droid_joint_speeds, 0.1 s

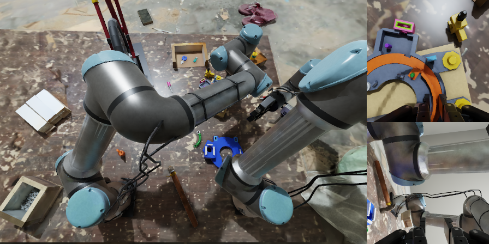R joints 52 -60 102 -35 -72 -82, 320 -286 215, -56 82 12, 21 0 98, 31. L joints 36 -46 64 -108 -90 75, 556 -239 96, 0 0 -100, 77 -64 0, 18. Camera 82 12 780, 36 -3 -93, -1 -100 2

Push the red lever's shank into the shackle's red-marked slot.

[0.08, 0.01, -0.19, -0.11, -0.08, -0.04, 0.80, 0.00, -0.05, -0.10, 0.16, 0.00, 0.00, 0.79]
